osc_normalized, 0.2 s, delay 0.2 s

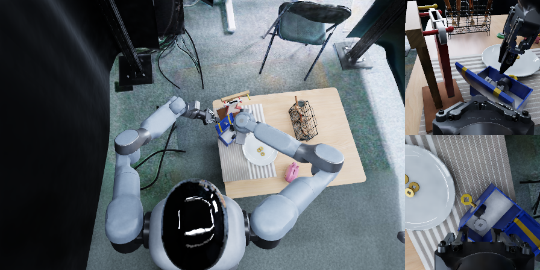R 477 -222 103, 22 -3 -98, 19 98 1, 40. L 537 -143 89, -7 -82 -57, -100 9 0, 0. Camera 33 -9 1393, 31 -2 -95, -2 -100 1

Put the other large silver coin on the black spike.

[0.036, 0.012, -0.013, -0.006, -0.010, 0.034, 0.21, 0.000, 0.000, 0.000, 0.000, 0.000, 0.000, 1.00]
